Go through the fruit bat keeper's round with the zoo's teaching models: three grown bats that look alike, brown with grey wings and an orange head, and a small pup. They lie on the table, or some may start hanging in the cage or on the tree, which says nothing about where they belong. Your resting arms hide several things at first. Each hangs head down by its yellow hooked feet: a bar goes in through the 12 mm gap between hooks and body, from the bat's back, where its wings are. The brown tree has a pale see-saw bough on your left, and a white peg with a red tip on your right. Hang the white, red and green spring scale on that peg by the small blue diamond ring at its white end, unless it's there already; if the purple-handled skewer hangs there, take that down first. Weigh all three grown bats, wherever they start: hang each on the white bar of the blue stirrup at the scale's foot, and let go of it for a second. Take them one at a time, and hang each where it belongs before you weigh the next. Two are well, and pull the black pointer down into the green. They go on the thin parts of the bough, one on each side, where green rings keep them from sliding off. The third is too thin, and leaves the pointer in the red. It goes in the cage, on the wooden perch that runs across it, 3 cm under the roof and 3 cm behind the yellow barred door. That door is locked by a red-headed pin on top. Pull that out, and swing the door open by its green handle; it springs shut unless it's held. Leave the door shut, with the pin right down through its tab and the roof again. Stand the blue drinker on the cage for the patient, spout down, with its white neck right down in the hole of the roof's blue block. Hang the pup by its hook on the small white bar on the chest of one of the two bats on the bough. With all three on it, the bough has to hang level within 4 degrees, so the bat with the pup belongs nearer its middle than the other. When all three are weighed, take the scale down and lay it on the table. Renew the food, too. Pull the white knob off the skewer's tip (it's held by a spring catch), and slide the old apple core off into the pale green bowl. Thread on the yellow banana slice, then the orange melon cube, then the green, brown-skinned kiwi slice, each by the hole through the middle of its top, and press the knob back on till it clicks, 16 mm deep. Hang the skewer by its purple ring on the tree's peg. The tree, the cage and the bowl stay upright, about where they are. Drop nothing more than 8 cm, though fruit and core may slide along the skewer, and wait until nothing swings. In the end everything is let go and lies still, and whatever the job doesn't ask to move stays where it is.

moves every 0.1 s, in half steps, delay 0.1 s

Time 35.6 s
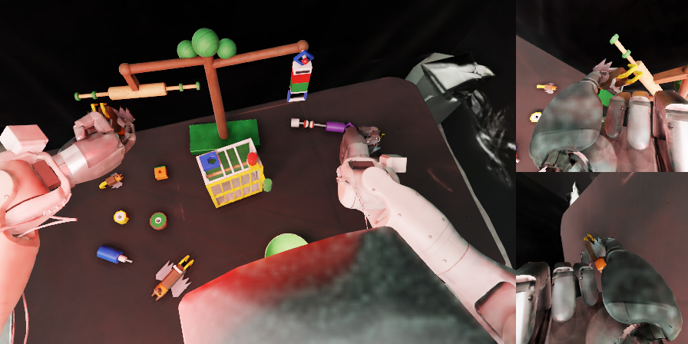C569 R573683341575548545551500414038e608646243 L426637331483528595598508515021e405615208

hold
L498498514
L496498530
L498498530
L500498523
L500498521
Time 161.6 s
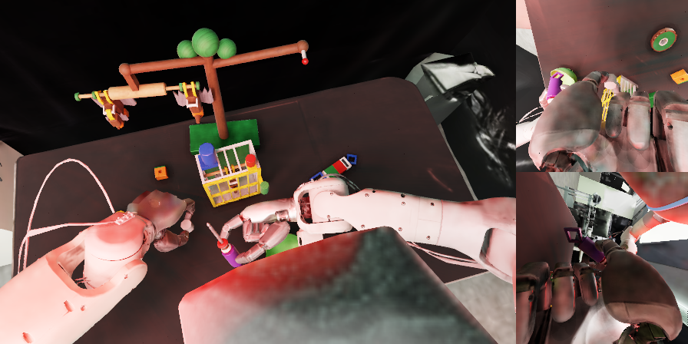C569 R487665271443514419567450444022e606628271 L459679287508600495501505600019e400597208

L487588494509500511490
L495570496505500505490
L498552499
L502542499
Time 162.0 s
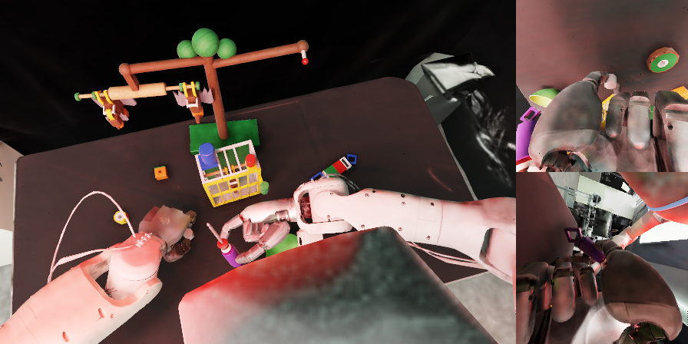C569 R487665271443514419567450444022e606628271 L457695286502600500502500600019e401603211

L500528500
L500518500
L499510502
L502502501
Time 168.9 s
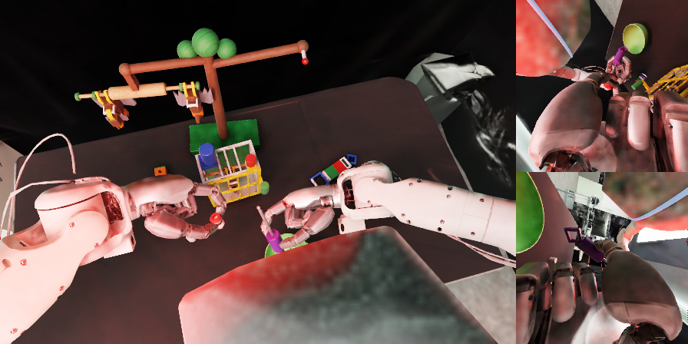C569 R519663282442514420566451443022e623615264 L488645280564565458533526591013e401595213

R618488554501506496490 L589576473524544511490
R599490547501506496490 L589578473528548510490
R586492541501506496490 L589578471531550509490
R559492527499504498490 L583578472531552507490
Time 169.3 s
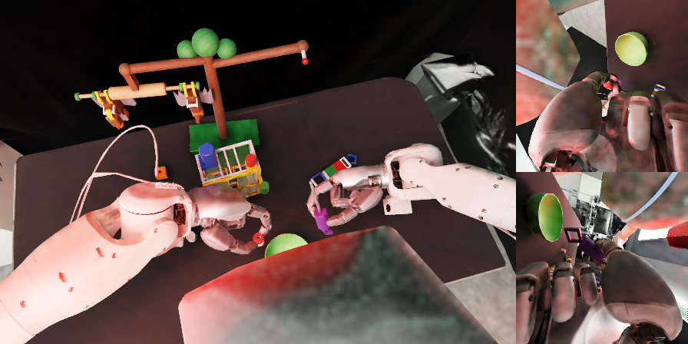C569 R537661291439516422562449441022e630608260 L504660275545577455559513580013e408601227

R538494519 L583582472532554505490
R518496509 L562574478525542501490
R506498502 L547566482516532501490
L523560492508516500490
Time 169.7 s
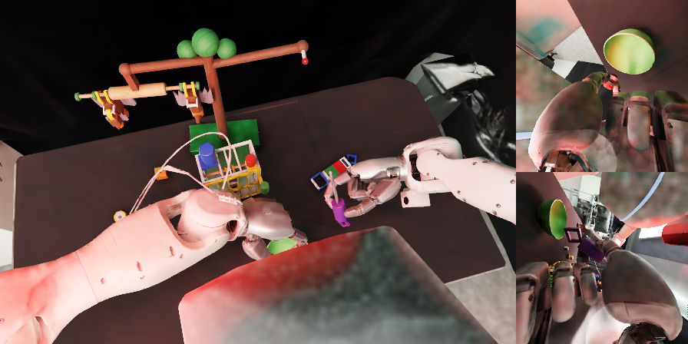C569 R542660293438516423561448440022e631606259 L518677271529587459581501559013e418607239

L507556496
L501552498
Re503510490 L501544498
Re503510490 L501534498e514504510
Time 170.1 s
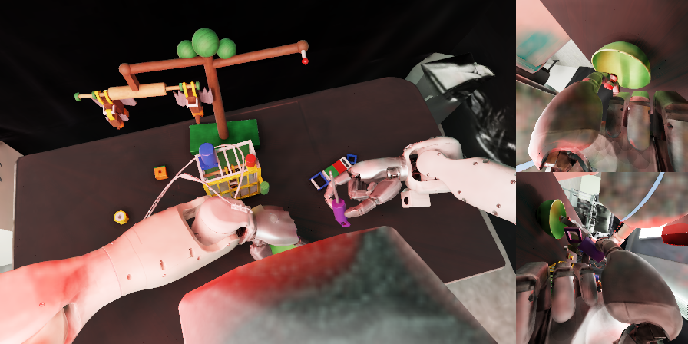C569 R542660293438516423562449440022e631606259 L518688270528587459582500557013e423612242

R499504498 L501524498e511498512
L501510502
hold
hold
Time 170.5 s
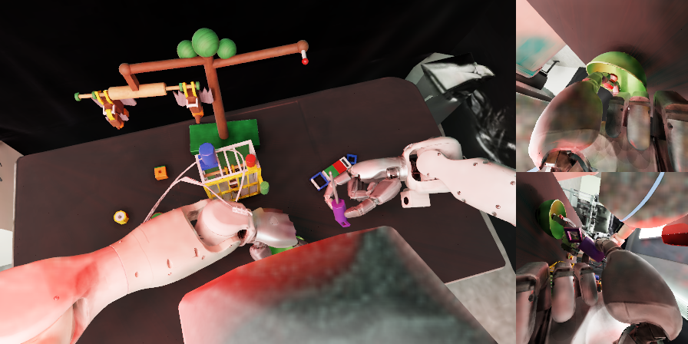C569 R542660293438516423562449440022e631607258 L518691270528587459582500557013e425612243

hold
hold
hold
L500500500500500500517
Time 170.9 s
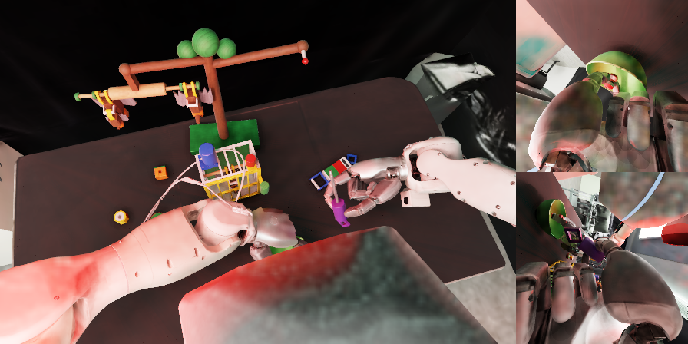C569 R542660293438516423562449440022e631607258 L518691270528587459582500557013e425612243

L500500500500500500517
L500500500500500500512
hold
hold
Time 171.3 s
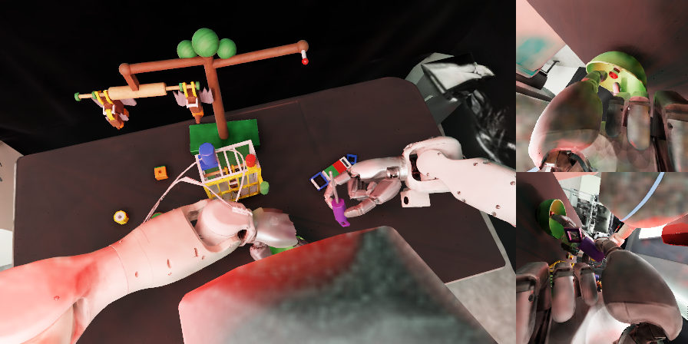C569 R542660293438516423562449440022e631607258 L518691270528587459582500557024e425612243

hold
hold
L500478500
L500458500
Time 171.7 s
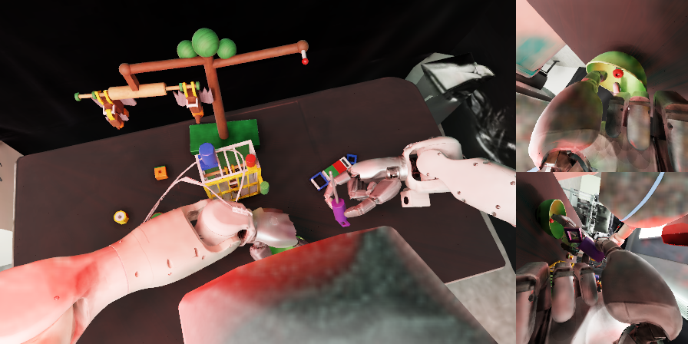C569 R542660293438516423562449440022e631607258 L519689270528587459582500557024e424611243

L498444501
L498438501
L478448504510500503500
L457460504521502506500e462450479
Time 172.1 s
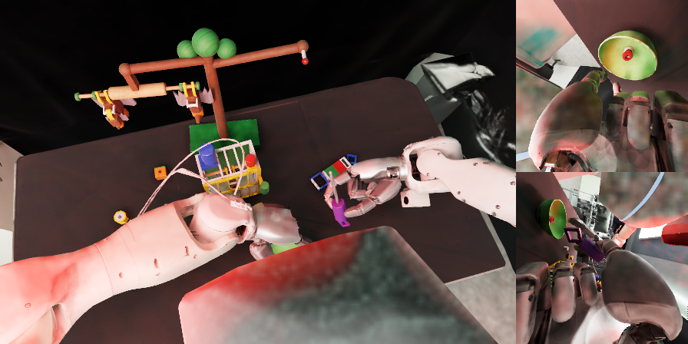C569 R542660293438516423562449440022e631607258 L517677270528588461582499557024e419604240

L418480516523490513522e447446458
L390494527524476517522
L381506533517466519510
L378510534509460519500
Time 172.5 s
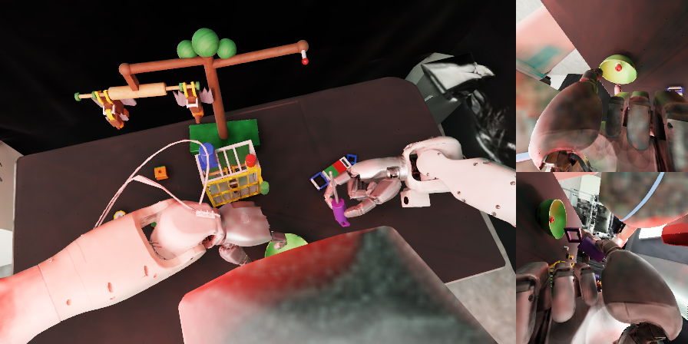C569 R542660293438516423562449440022e631607258 L493675276520596481571499571045e407596228

L378514534505456518500
L380514535503454518500
L378516534501452517500
L380518535500452515500
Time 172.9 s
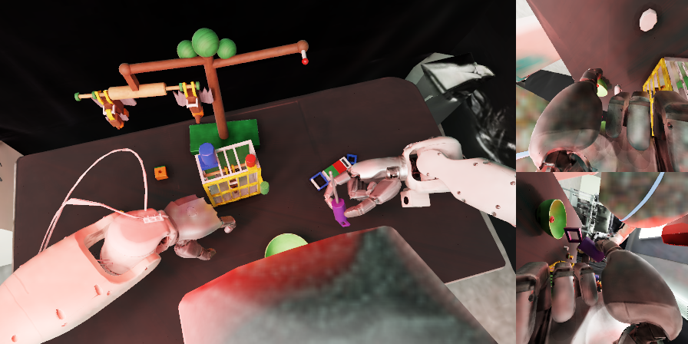C569 R542660293438516423562449440022e631607258 L471678282514598488546504589045e401593216

L380518535500452515500
L380518535500452515500
L381518533501454513500
L379516530503454513500
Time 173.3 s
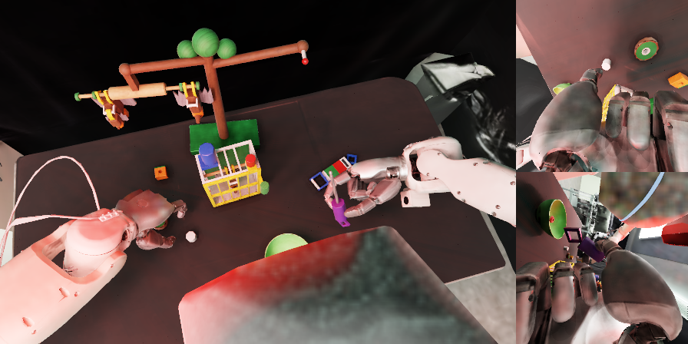C569 R542660293438516423562449440022e631607258 L445682290508599492511507599045e399593209

L382516529505454512500
L380518528506454510500
L397520525506460508500
L415522520507466506500
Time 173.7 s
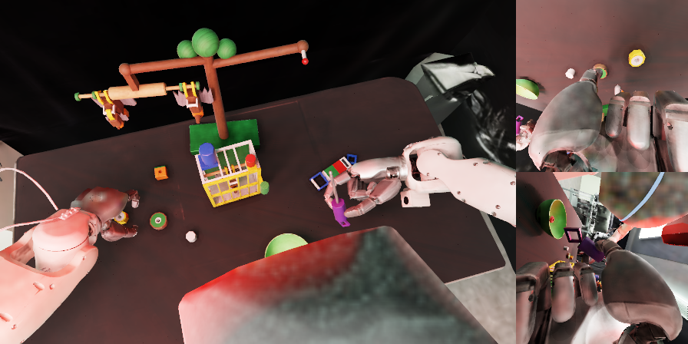C569 R542660293438516423562449440022e631607258 L420686296502600498478502597045e399594206

L447522512503478503500
L471522506501488502500
L488512505
L496504501
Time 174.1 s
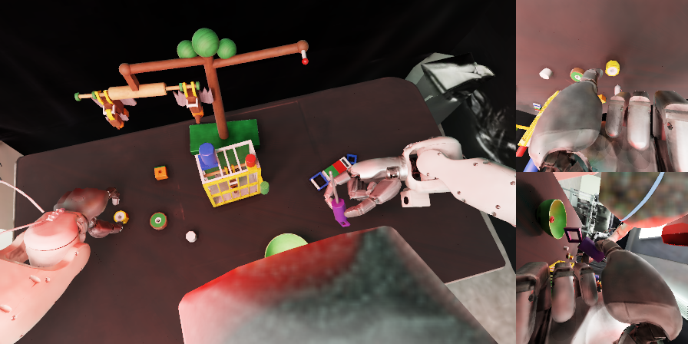C569 R542660293438516423562449440022e631608258 L412690298500600500467500594045e399595207

hold
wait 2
R480502490 L500514500
R457504482502500501490 L498530499
R424506468504498501490 L499534498500498500500
